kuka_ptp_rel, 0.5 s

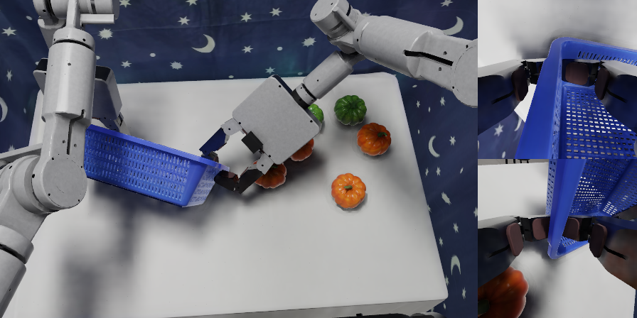R joints -8 99 106 31 -147 -71 31, 434 64 66, -33 71 -62, 72 61 32, 4. L joints 15 104 64 25 -148 107 11, 554 335 14, -17 6 -98, -25 -97 -2, 4. Camera 66 21 1018, 40 -3 -92, -7 -100 0

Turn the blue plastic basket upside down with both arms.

R: GRIP(3.9)
L: PTP_REL {A1 -0.31, A2 0.72, A3 -0.02, A4 3.02, A5 0.62, A6 2.93, A7 1.22}
L: GRIP(8.3)
